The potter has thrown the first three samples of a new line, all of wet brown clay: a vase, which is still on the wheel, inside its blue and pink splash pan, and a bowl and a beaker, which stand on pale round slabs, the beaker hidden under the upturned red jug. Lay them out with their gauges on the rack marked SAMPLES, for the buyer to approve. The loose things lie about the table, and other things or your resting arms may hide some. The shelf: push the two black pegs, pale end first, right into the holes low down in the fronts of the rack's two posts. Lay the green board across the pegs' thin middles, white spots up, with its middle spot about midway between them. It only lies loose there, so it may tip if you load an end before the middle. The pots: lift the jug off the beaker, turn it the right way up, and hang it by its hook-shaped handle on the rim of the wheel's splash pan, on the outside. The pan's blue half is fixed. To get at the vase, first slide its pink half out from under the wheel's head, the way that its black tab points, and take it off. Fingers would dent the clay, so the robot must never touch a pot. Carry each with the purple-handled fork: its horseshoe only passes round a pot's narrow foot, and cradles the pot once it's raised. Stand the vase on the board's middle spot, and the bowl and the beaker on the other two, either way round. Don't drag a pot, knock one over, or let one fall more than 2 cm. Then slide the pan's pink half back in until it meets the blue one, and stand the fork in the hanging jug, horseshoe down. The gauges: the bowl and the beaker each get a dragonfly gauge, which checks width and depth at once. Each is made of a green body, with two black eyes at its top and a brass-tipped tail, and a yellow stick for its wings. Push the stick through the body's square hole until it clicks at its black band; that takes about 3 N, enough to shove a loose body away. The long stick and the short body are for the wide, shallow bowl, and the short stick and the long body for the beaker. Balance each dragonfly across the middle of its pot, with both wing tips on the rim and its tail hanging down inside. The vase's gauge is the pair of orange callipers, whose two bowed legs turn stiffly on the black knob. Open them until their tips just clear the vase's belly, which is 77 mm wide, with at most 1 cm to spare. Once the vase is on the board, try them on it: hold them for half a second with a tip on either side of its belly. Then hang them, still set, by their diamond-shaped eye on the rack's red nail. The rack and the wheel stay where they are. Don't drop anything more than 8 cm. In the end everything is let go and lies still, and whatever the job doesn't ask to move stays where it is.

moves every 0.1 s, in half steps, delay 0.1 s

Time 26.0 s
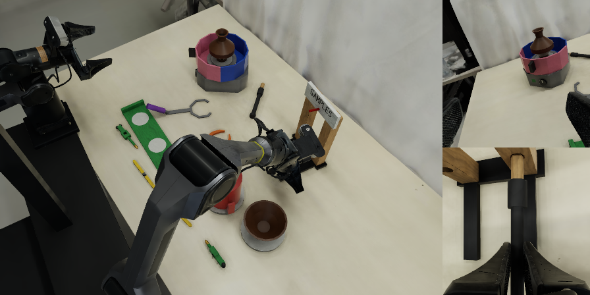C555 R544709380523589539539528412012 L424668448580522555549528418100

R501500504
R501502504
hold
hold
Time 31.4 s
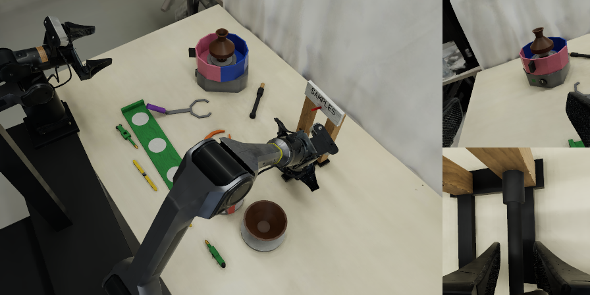C555 R551712382518590540546528416031 L424668448580522555549528418100

R502482503
R502482503
R497468492
R488454481502502499500
R472422493504496495500
R459394509506490488500
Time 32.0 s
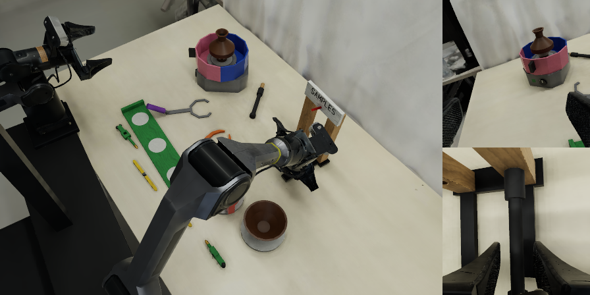C555 R550709382519590540546528416031 L424668448580522555549528418100

R459404539508482481500
R462426562509478478500
R467448575509476476500
R482460556507482480500
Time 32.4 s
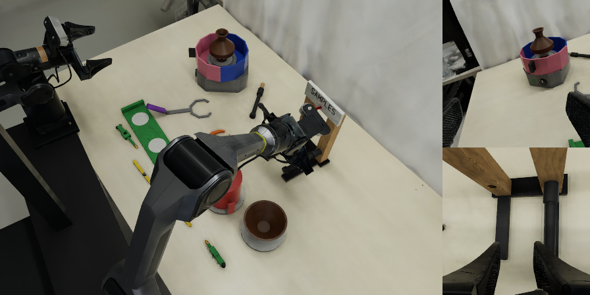C555 R544697388522586546554529421031 L424668448580522555549528418100

R482466559509482478500
R472474566510480480500
R465478577511478479500
R473484558508482484500
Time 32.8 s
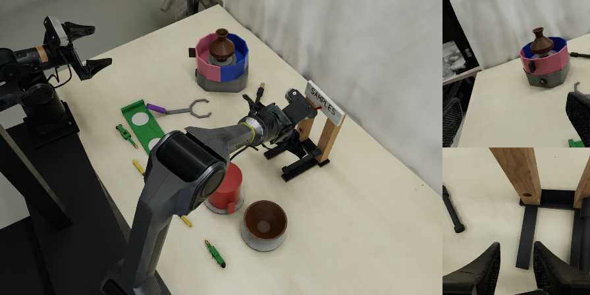C555 R540695397525582552565526428031 L424668448580522555549529418100

R473486561508484484506
R471488567508482481506
R467488575510480477500
R467492585509474476500
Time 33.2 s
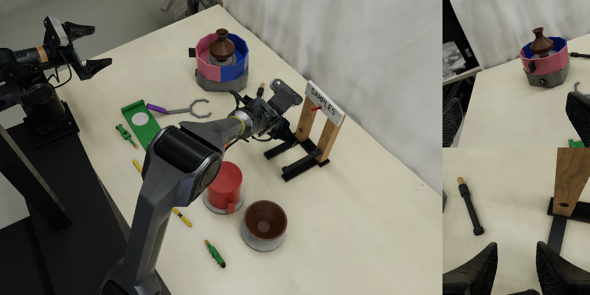C555 R535695407525578557573523436037 L424668448580522555549529418100

R475496589506474475500
R482498589507474477500
R486502588504474479500
R491504587502472476500
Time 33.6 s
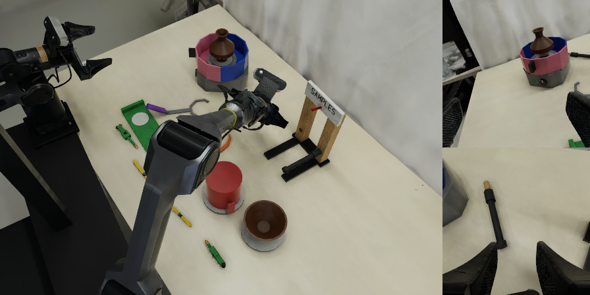C555 R530698421525574562584516448037 L424668448580522555549529418100

R490504586501472482500
R491502577501474482505
R492500566500476483505
R495496556499480486500
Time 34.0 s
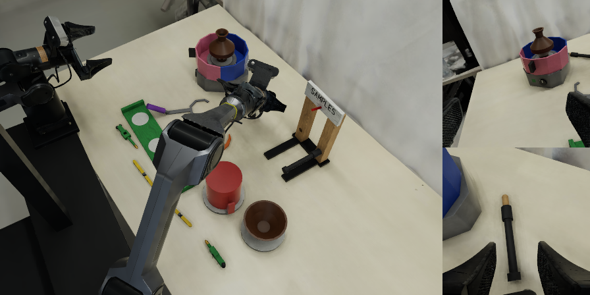C555 R529702435523571567591508460040 L424668448580522555549529418100

R495492546500482487500
R495490536500486490500
R495488526501490492500
R493494518501492494500
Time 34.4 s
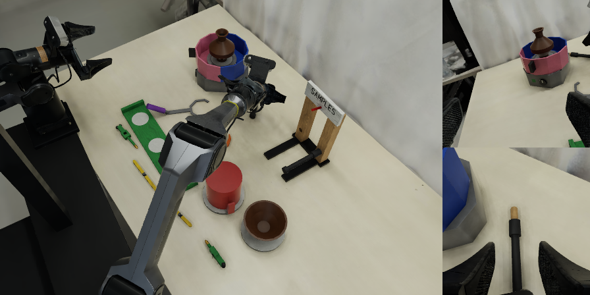C555 R529704442521570569594504467041 L424668448580522555549529418100

R497496512500494493500
R497500510501494494500
R498500511501494494500
R498498511501494494500
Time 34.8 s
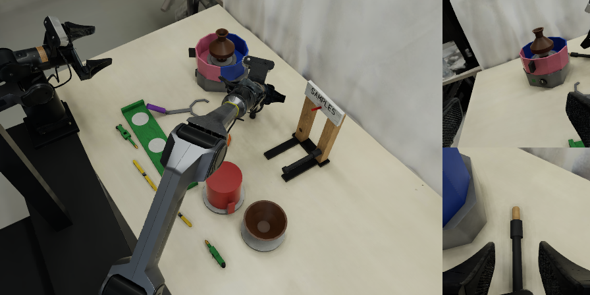C555 R529706443521570568595502469041 L424668448580522555549529418100

R500492513
R498486511
R499482508
R498480507
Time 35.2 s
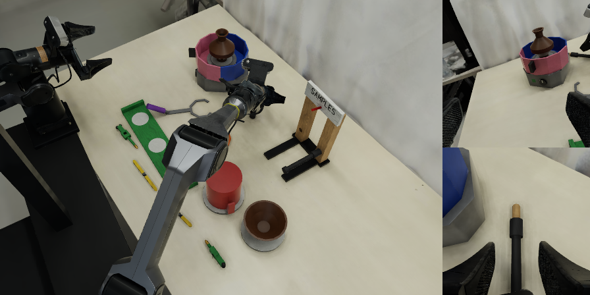C555 R530708444521570568596501471041 L424668448580522555549529418100

R496480505
R496480505
R498480507
R498480507
R496480505
R496480505
R496480505
R496480505
R496480505
R496480505
R496482505
R496482505
R498484504
R500488503
R501492502
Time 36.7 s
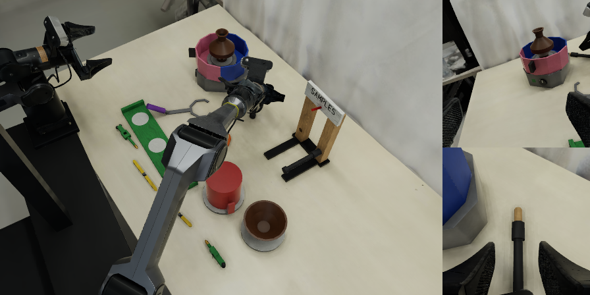C555 R529707444521569569596500471041 L424668448580522555549529418100

R501492502
R501492502
R500494500
R500496500
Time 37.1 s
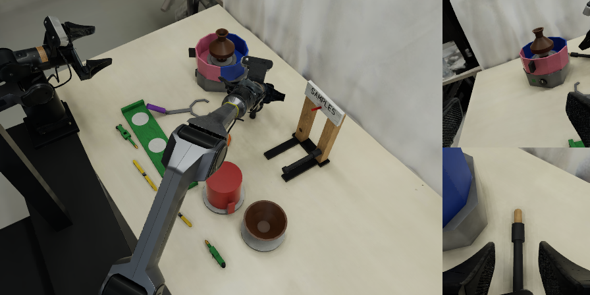C555 R529707445521569569596500471041 L424668448580522555549529418100

R500496500
R500496500
R500496500
R500496500
R500496500
R500496500
R500496500
R500496500
R504516495500502500500
R508534491
R510540490
R508546494
R506548495
R508546497
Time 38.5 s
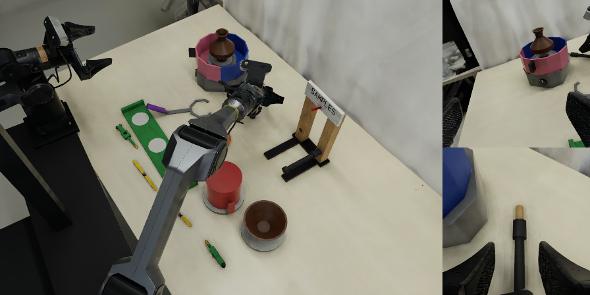C555 R529710445520569570596500472041 L424668448580522555549529418100

R506540498
R506534498501502502500
R507524500
R507520500
